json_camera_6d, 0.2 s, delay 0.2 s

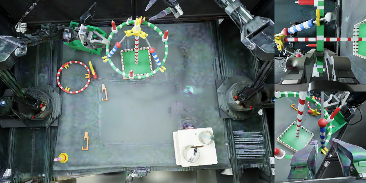R 55 -308 842, -75 43 51, -59 -77 -21, 29. L -124 -203 920, 98 19 -5, 1 21 98, 14. Camera 1052, 0 -21 -98
{"right": {"position": [0.055, -0.308, 0.842], "rotation": [-0.302, 0.462, -0.834, -0.595, -0.775, -0.214], "gripper": 0.029}, "left": {"position": [-0.124, -0.203, 0.920], "rotation": [-0.198, 0.959, -0.201, 0.011, 0.207, 0.978], "gripper": 0.014}}

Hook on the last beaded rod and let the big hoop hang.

{"right": {"position": [0.056, -0.309, 0.842], "rotation": [-0.301, 0.462, -0.834, -0.595, -0.775, -0.214], "gripper": 0.030}, "left": {"position": [-0.125, -0.201, 0.930], "rotation": [-0.207, 0.958, -0.198, 0.021, 0.206, 0.978], "gripper": 0.000}}
